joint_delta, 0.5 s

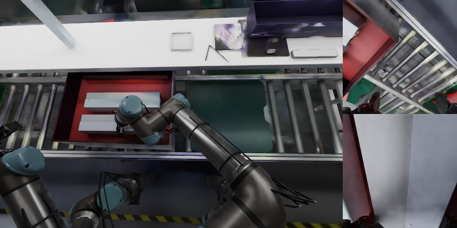R joints 131 -76 98 -131 -68 315, 337 293 248, -1 48 -88, -100 0 1, 86. L joints 120 -121 107 -106 -84 -10, 249 629 461, 39 34 -86, -66 75 0, 88. Camera 156 -27 1037, 28 7 -96, 2 -100 -7

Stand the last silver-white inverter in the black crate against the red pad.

R488512487497508488459 L500500500500500500501
